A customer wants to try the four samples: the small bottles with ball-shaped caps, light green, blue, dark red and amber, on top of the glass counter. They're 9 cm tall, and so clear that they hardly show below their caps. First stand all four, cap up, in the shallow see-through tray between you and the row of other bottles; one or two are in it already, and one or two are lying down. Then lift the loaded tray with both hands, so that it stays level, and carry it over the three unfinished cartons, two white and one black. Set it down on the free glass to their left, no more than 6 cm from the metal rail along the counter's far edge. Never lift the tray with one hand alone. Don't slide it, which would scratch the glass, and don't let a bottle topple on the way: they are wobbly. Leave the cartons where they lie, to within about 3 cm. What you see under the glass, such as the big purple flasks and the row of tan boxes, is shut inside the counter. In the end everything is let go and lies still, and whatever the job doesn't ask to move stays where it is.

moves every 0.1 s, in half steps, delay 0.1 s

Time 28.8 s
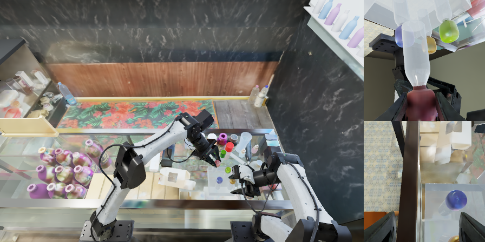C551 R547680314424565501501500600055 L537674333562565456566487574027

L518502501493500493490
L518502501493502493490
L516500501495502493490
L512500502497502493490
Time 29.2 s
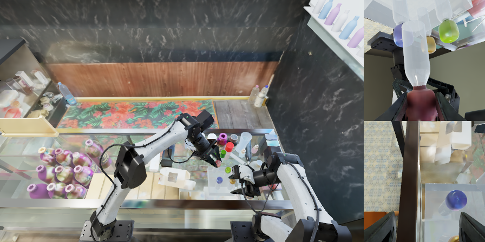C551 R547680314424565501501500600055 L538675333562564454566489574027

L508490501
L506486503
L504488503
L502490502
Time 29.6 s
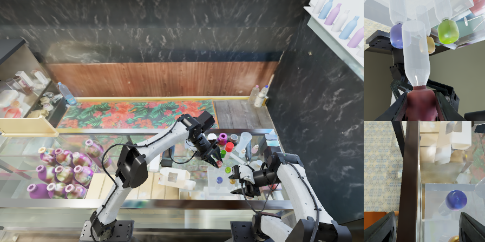C551 R547680314424565501501500600055 L539675333563562453566488574027

L500496500
hold
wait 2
L498520500
L500538500
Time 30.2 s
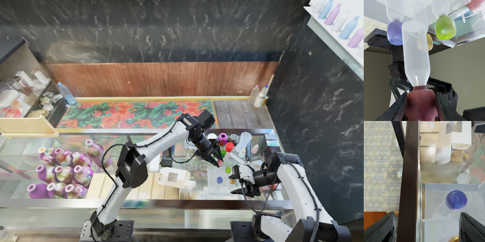C551 R547680314424565501501500600055 L540674333564561453566487574027

L502564498500502502490
L503576496502504502490
L504576499
L504584501
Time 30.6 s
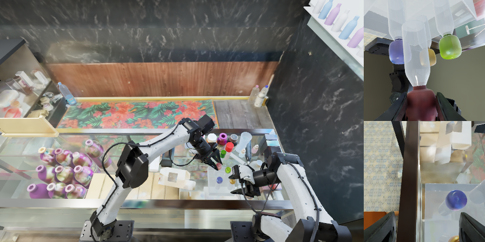C551 R547680314424565501501500600055 L540682333563562453567489574027

L502580502
L501572504
L502562502
L500554502
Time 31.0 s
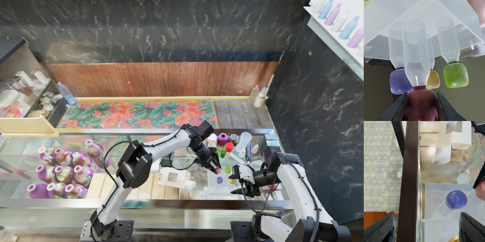C551 R547680314424565501501500600055 L540691333563561453567488574027

L498542500
L498534500
L496530499
L494528497
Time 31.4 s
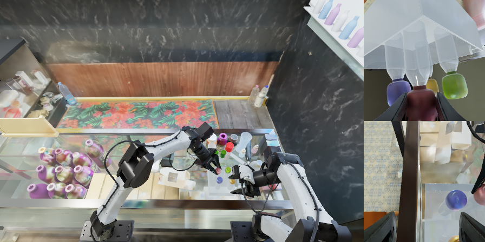C551 R547680314424565501501500600055 L541694333564561453567486573027

L493528497
L493526497
L493524497
L494520497
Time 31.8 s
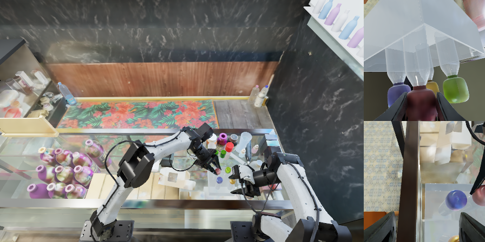C551 R547680314424565501501500600055 L540696333563561453567487573027

L496510499
L498506500
L498506500
L498506500
L498506500
L498506500
L498506500
L498506500
L498506500
L498506500
L498506500
R500500500500500500461 L498506500500500502530
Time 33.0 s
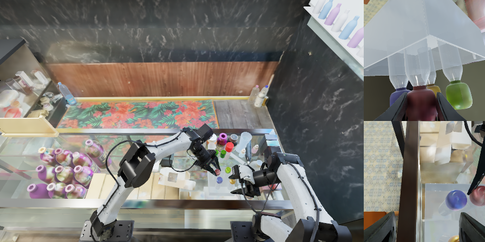C551 R547680314424565501501500600055 L540696333563561452568487573027

R500500500500498500461 L498504500500500502530
R500500500500500500480 L498504500500500502526
L502492502
L504484503
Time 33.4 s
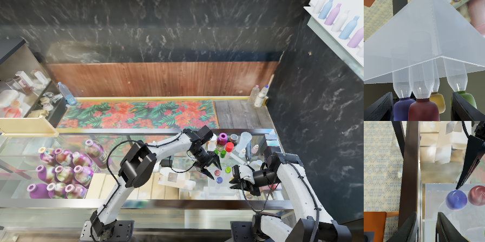C551 R547680314424565501501500600018 L540699332561563452568489573055

L503484505
L503484505
R500518500 L496464509
R500536498502502500500 L489444516
R500550498 L476418510
R500554500502504500500 L464402497
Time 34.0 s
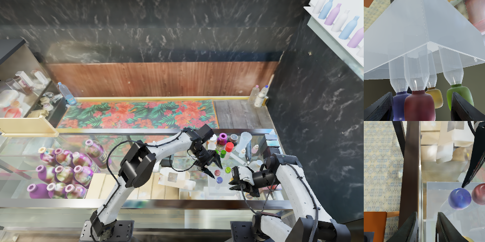C551 R547683313424565500501501600018 L540696333562563453568486572055

R501536506504504499500 L452396487514512490500
R502520509504504499500 L451380479534524480500
R502506511 L461386482546530472500
R501502506 L466412485548532472500
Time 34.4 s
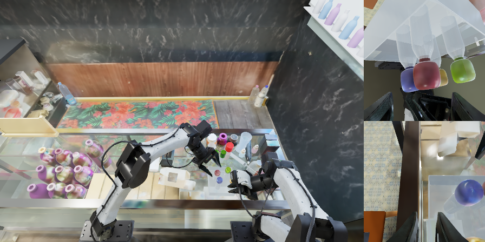C551 R547689313424565501502500600018 L537687332561563453572478566055

L471454491543528480500
L474480495539526485500
L478484498539526487500
L484472501542526482500
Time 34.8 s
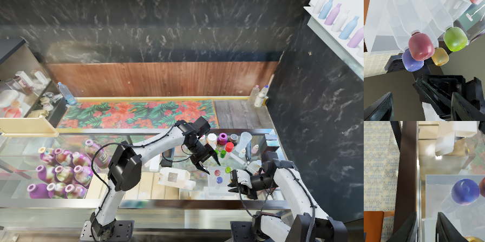C551 R547689313424565502503500600018 L534682331562565456577460549055

L488464500545528480500
L488460498545528478500
L492460500545528478500
L494462499545528478500
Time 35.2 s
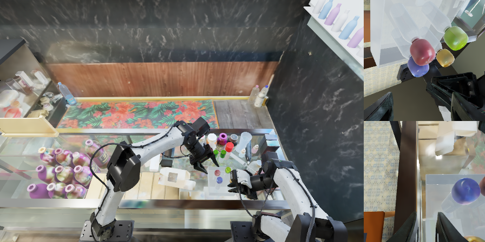C551 R547689313424565502503500600018 L532683331560569459580449531055

L497462504549530477500
L499462504552532475500
L502462509560540471500
L504462513569546468500
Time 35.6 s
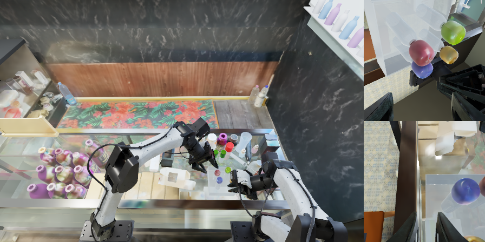C551 R547689313424565502503500600018 L532684331559571462579440510055

L505462517582556465500
L505464519593564463500
L508462522599570462500
L511462527603574462500
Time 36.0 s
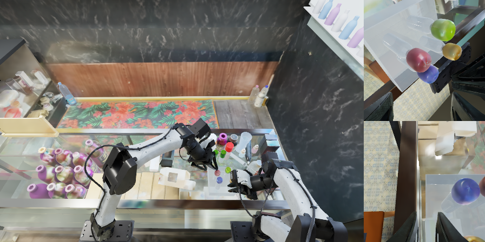C551 R547689313424565502503500600018 L532685332558575469568434469055

L514462531602572464500
L514464533600570468500
L514466535597568471500
L517466538595566473500
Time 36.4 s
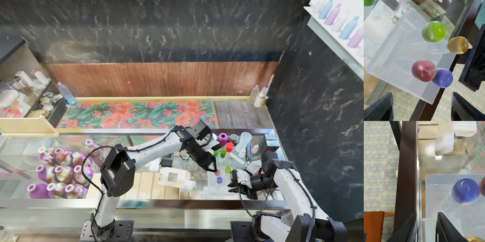C551 R547689313424565502503500600018 L532687335558578478541448425056

L519472538588562476500
L521474541584556477500
L523480541571548481500
L523488539562538483500
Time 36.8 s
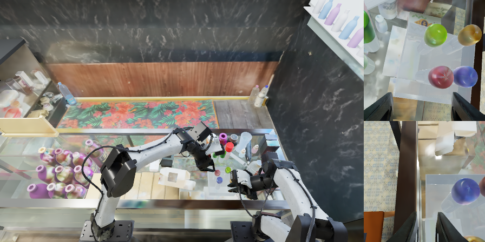C551 R547689313424565502503500600018 L534690339559580488512476404056

L520482532545526486500
L516484523531514488500
L512484514518508491500
L510484512514502492500
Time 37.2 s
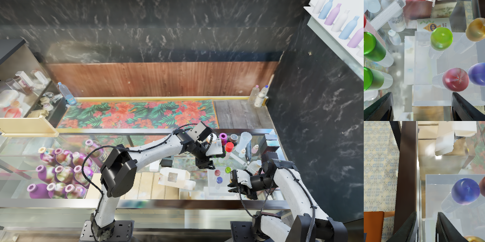C551 R547689313424565502503500600018 L535690342561579494498494400056

L508484510509500494500
L508486510509500494500
L507486507507500493500
L505488505505500495500
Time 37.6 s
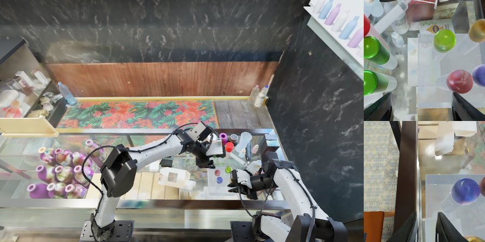C551 R547689313424565502503500600018 L536690343562579495496497400056

L502488500
L502486500
L500486498
L500486498
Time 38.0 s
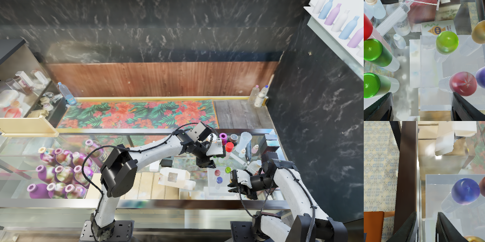C551 R547689313424565502503500600018 L536690344562578496496498400056

L500486500
L500488500
L498488500
L500490500
L498494500
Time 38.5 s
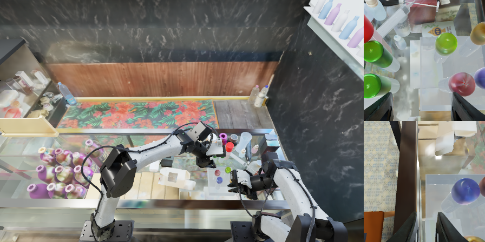C551 R547689313424565502503500600018 L536688344563577497496499400056

hold
hold
hold
R498516500 L502518500498498500461
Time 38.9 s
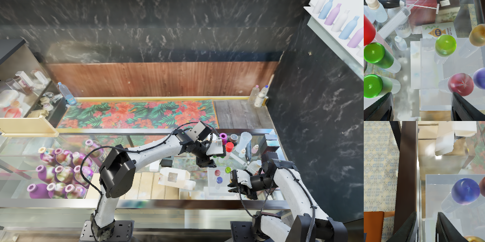C551 R547689313424565502503500600018 L536688344563577497496499400056

R496530499 L506534501498498500461
R494542501502498500500 L507548503498498500479
R493544507 L511554506
R492542511502498500500 L513558507
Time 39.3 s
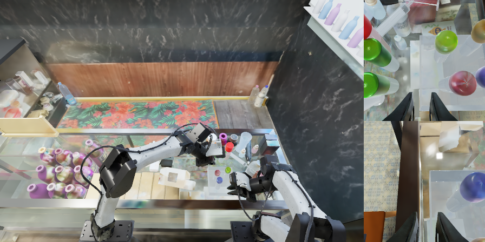C551 R547693312424565502503501600018 L536691343564577497496499400018

R492540513 L515566505
R493538513 L515574505
R493536513 L516580503495496505500
R494532511 L514586503495496507500
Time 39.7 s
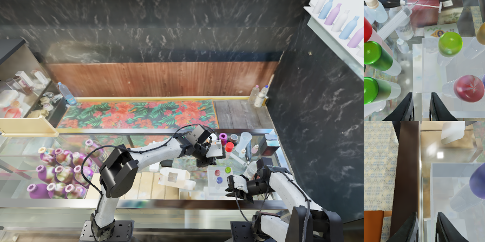C551 R546700312424565501502501600018 L538693344566575499496502400018

R494530511 L510588500492496509500
R494526511 L510584502493498507500
R494524509 L508582501495498507500
R496516509 L506580501495498507500
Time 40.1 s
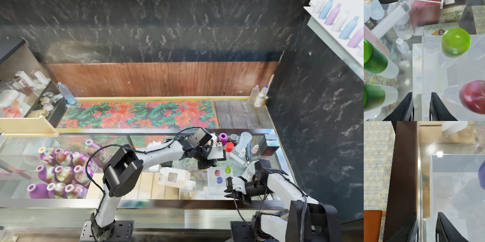C551 R546704312425566502502500600018 L539697344566575499497502400018

R497510507 L506578501493498507500
R497504507 L504570499493498507500
R495504505 L502564498492498509500
R495502503 L500560498492498509500
